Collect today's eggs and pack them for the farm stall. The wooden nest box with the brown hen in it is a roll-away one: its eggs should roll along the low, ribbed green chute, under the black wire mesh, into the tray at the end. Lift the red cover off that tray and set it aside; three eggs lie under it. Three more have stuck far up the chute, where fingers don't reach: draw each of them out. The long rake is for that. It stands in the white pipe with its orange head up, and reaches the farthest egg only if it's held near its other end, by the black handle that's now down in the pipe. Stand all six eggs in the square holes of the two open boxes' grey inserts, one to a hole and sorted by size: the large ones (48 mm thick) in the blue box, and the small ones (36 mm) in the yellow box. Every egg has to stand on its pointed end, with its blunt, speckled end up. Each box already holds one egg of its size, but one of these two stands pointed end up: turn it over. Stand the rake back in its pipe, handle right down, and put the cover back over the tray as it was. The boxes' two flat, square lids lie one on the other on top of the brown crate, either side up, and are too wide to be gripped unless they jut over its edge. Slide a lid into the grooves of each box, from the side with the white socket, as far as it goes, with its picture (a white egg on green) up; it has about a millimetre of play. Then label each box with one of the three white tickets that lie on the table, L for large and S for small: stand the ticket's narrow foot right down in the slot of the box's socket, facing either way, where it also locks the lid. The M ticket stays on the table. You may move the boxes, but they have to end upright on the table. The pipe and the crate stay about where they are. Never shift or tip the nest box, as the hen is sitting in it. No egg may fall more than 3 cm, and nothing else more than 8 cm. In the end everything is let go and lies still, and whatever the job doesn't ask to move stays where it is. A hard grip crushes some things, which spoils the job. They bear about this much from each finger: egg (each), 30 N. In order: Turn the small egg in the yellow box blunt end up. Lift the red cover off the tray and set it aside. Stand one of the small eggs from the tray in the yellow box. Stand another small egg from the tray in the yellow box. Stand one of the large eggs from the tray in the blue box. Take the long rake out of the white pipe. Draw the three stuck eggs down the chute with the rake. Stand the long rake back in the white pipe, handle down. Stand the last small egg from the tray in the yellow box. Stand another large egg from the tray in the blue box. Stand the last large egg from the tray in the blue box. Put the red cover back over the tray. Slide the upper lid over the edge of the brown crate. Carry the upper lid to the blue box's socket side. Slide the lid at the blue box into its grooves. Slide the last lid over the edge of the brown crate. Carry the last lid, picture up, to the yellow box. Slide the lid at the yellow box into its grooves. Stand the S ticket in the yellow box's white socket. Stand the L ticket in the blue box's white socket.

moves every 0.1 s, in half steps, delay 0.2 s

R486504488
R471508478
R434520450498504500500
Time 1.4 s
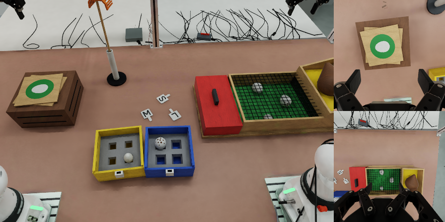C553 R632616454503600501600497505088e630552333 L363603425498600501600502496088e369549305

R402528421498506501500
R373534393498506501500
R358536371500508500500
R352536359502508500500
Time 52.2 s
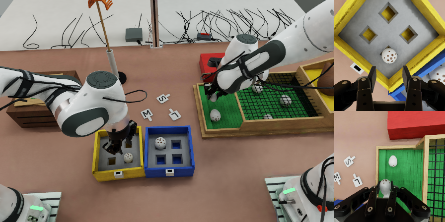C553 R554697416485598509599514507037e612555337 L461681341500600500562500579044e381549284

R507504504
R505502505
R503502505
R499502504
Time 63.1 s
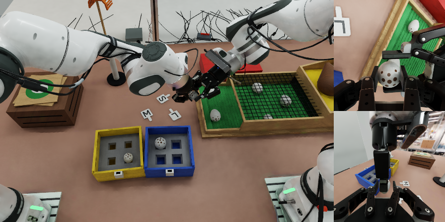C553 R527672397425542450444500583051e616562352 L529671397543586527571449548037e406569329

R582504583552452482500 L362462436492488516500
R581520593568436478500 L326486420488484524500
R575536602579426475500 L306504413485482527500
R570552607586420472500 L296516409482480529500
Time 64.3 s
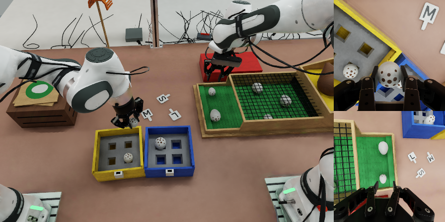C553 R557689436488599489401488500051e613563351 L461678362508600503566492574037e383549292

R510532501498490501500 L400492464497488512500
R505518497498492501500 L441486481500492506500
R503512497500492502500e517506515 L469482492
R503512497500492502500e517506515 L485480500
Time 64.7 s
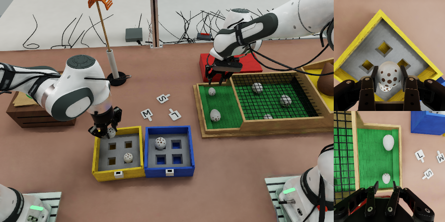C553 R559695437489599490401488498051e614564354 L444681355500600499562501578037e379548282

R505512497498494501500 L493480502
R507514498 L495482503
R505514497 L498488500
R501510496 L500492498
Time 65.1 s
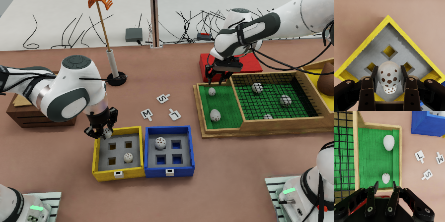C553 R559695437488599489401488496051e615565355 L443679355500600499561501579037e377549279

R499504498 L503498497
L503502497
R500496502 L501504496
R500496502 L500504498
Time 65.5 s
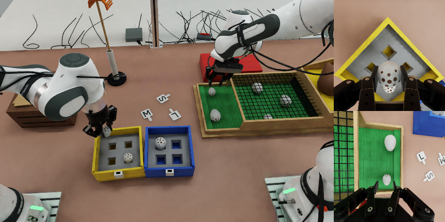C553 R560697436488599488401488495051e616565356 L443678355500600500561500579037e377549277

R501496502
R501496502
R500496502
R500496502
R500496502
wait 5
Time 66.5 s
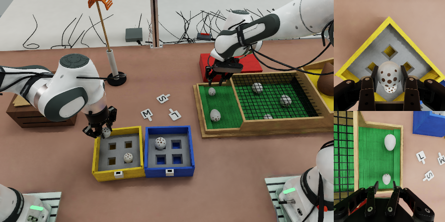C553 R559696437488599489401487495051e616565356 L442678355500600500561500579037e377549278

R501506496 L504514501
R499512496 L504526501
R497526495 L502554500
R496542493 L502578499
R494556492e514524535 L505596497
R492568490e518530542 L504602499
